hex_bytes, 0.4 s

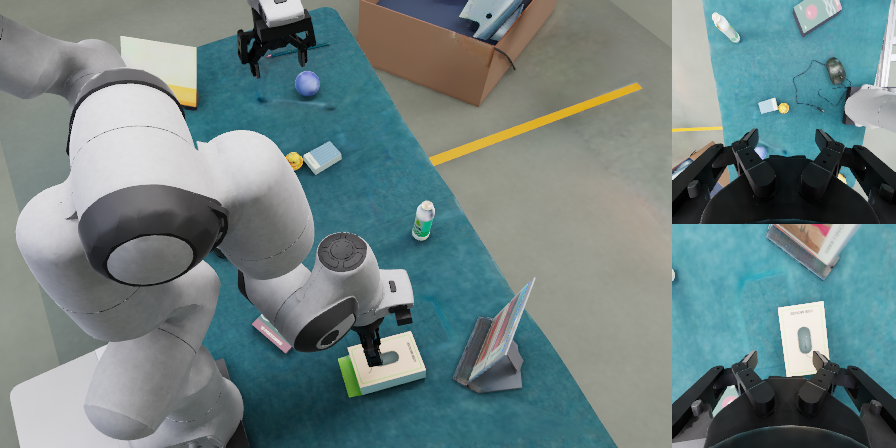R 69 1007 427, 18 98 3, 14 1 -99, 85. L -109 757 882, 1 100 0, -93 1 -37, 85. Camera 1080, 0 83 56, 100 0 0

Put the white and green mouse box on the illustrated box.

89C91083183488A719001800800800800800800001
